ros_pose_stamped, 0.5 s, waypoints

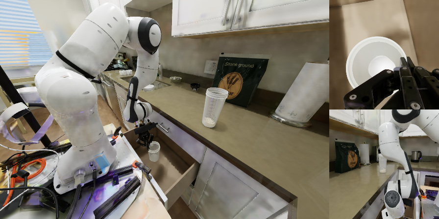R 263 33 243, -7 -53 -84, -98 17 -3, 4. Camera 35 -418 855, 55 66 -51, 77 -64 0
pose: {position: {x: 0.2629, y: 0.0325, z: 0.2428}, orientation: {x: 0.615, y: -0.737, z: 0.190, w: 0.205}}
gripper: {position: 0.0044}

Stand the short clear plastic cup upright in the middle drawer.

pose: {position: {x: 0.2643, y: 0.0356, z: 0.1792}, orientation: {x: 0.616, y: -0.740, z: 0.185, w: 0.194}}
gripper: {position: 0.0000}
